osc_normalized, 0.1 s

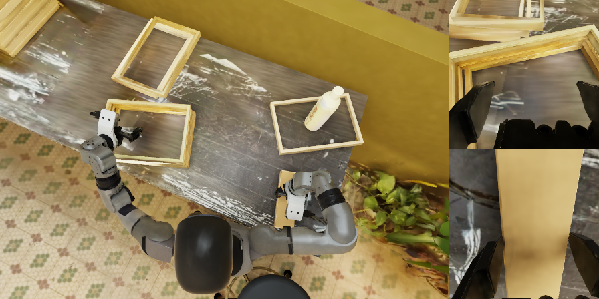R 143 -247 36, -10 3 -99, 16 99 1, 61. L 365 278 146, 72 -31 -62, -37 -93 3, 81. Camera 30 -41 917, 31 1 -95, 0 -100 -1

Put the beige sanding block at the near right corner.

[0.002, 0.001, -0.010, 0.000, 0.000, 0.000, 0.51, 0.000, 0.000, 0.000, 0.000, 0.000, 0.000, -1.00]
